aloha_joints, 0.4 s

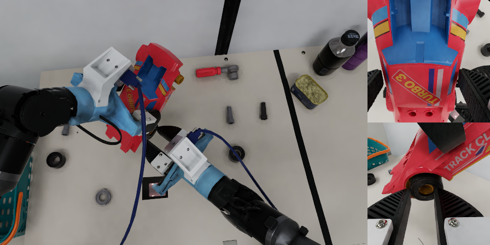R joints 41 86 -38 -2 -24 0, 336 7 163, 70 63 -34, 67 -74 0, 29. L joints -26 101 -101 -17 62 26, 405 36 228, 38 -45 -81, -74 -67 3, 93. Camera 169 -44 723, 33 -3 -94, -11 -99 -1
[-0.462, 1.758, -1.763, -0.294, 1.087, 0.456, 0.98, 0.713, 1.496, -0.664, -0.028, -0.419, 0.000, 0.30]

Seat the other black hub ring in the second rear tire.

[-0.457, 1.763, -1.770, -0.278, 1.083, 0.455, 0.57, 0.704, 1.484, -0.650, -0.029, -0.396, 0.003, 0.28]
